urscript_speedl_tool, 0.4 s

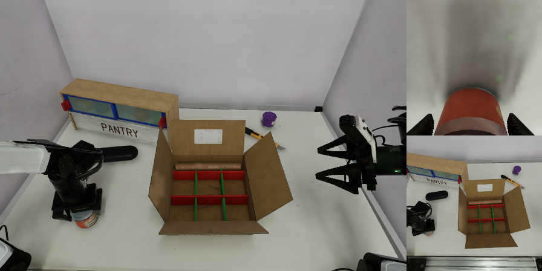R 269 404 365, -85 42 32, -37 -2 -93, 78. L -325 651 380, 0 100 1, 97 0 25, 75. Camera 678, 1 67 74, 100 -2 0

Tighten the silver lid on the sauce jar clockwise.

speedl(in_tool([0.000, 0.000, 0.000, 0.00, 0.00, 0.00]), a=5) # right
rq_move(44) # right
speedl(in_tool([0.000, -0.001, 0.004, 0.00, -0.01, 0.00]), a=5) # left
rq_move(50) # left
